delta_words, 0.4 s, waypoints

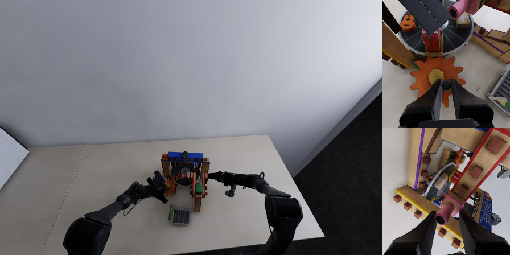R 135 830 425, -87 38 31, -48 -82 -32, 33. L -120 875 373, 49 76 43, 66 -1 -75, 15. Camera 971, 2 72 69, 100 -2 0

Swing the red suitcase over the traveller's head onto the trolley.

R right 1 down 1 near 1 tipaway 0 open 1 L left 2 down 3 away 1 ccw 1 tipleft 1 close 4
